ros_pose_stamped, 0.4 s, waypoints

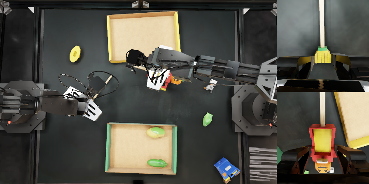R 126 -87 86, -4 -14 -99, 95 -31 1, 51. L 8 204 18, 6 -3 -100, -61 -79 -1, 28. Camera 1 3 847, 7 0 -100, 1 -100 0
right_pose: {position: {x: 0.1261, y: -0.0875, z: 0.0864}, orientation: {x: 0.807, y: 0.586, z: -0.056, w: 0.047}}
right_gripper: {position: 0.0510}
left_pose: {position: {x: 0.0076, y: 0.2043, z: 0.0184}, orientation: {x: 0.946, y: -0.324, z: 0.034, w: 0.005}}
left_gripper: {position: 0.0277}

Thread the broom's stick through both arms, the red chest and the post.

right_pose: {position: {x: 0.1261, y: -0.0875, z: 0.0866}, orientation: {x: 0.807, y: 0.586, z: -0.056, w: 0.047}}
right_gripper: {position: 0.0379}
left_pose: {position: {x: 0.0084, y: 0.2001, z: 0.0139}, orientation: {x: 0.945, y: -0.324, z: 0.041, w: 0.012}}
left_gripper: {position: 0.0497}
